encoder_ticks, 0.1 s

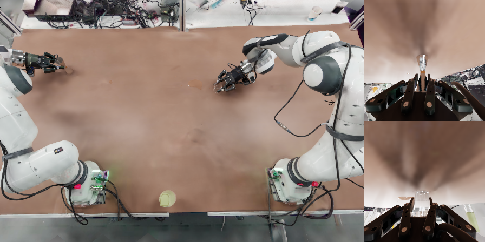R joints 9 39 7 -110 62 121 36, 496 -195 34, -29 77 -57, -94 -35 0, 44. L joints 28 59 12 -67 -59 90 -41, 642 755 77, 18 -80 -57, 98 18 5, 29. Camera -84 22 1047, 34 0 -94, -1 -100 0
2148,2496,2128,799,2759,3426,2458,44,2370,2717,2186,1290,1375,3070,1582,29

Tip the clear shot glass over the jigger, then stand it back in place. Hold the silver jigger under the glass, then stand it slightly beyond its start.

2149,2496,2128,799,2759,3426,2458,84,2371,2717,2185,1287,1378,3070,1579,69
